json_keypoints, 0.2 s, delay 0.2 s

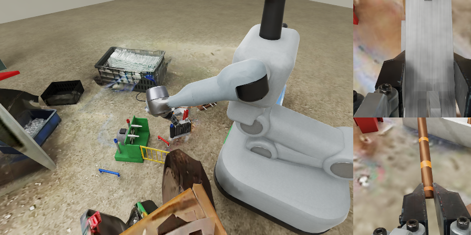R 320 -321 88, 62 46 -63, 59 -81 -1, 8. L 374 -29 108, -36 -44 -82, -77 63 0, 29. Camera -36 773 1090, 34 -62 -71, -88 -48 0
{"right": {"points": [245.6, -375.9, 164.0, 311.8, -309.3, 88.0, 328.4, -332.0, 87.7]}, "left": {"points": [417.3, 24.3, 206.4, 354.9, -13.3, 108.0, 392.8, -44.3, 108.0]}}

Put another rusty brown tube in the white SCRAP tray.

{"right": {"points": [270.7, -377.5, 166.0, 341.2, -317.5, 89.1, 352.3, -334.1, 88.8]}, "left": {"points": [417.3, 24.3, 206.4, 366.1, -22.5, 108.0, 381.6, -35.2, 108.0]}}
